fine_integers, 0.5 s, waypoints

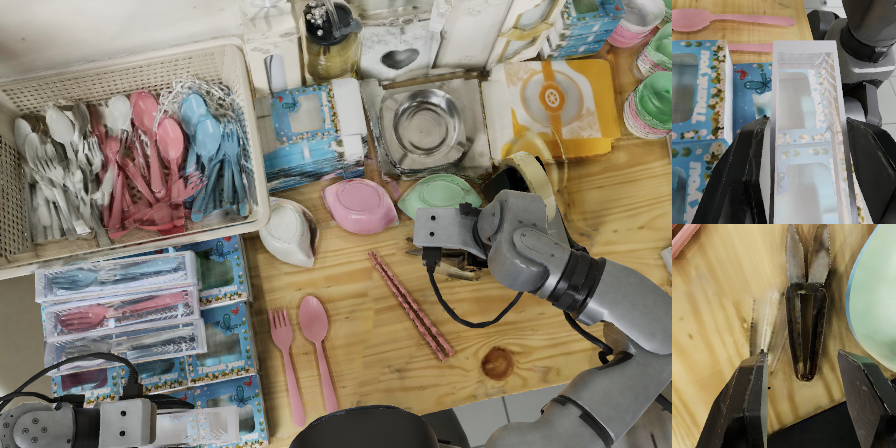R 269 -181 42, 7 12 -99, 96 -28 3, 39. L 109 205 83, -14 -81 -57, -99 11 9, 42. Camera 106 23 907, 25 -5 -97, -18 -98 0
26910,-18128,4190,-24605,-18443,-1974,3890,10894,20459,8348,15581,-16530,7111,4172

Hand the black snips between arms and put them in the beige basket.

27966,-17916,2390,-24644,-18664,-2311,3843,10377,20961,5948,15684,-16979,7688,0
